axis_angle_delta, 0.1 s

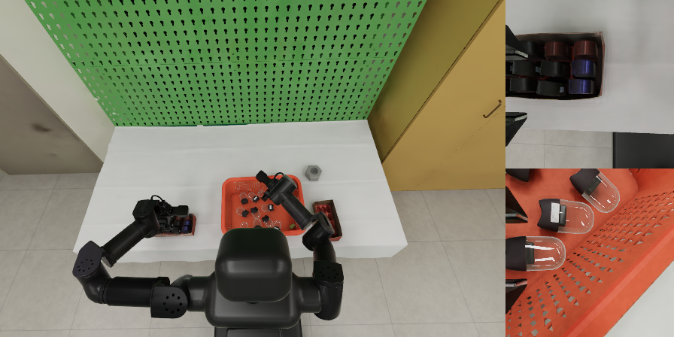R 566 -57 50, 23 30 -92, 79 -61 0, 53. L 353 430 170, 1 0 -100, -100 -3 -1, 54. Camera -89 -21 1403, 53 3 -85, 1 -100 -2

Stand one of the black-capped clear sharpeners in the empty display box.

right position: 0.3 0.0 -0.6; rotation: -0.95 -0.29 0.08 0.3; gripper: 5.4
left rotation: -0.40 0.83 -0.39 0.1; gripper: 5.5
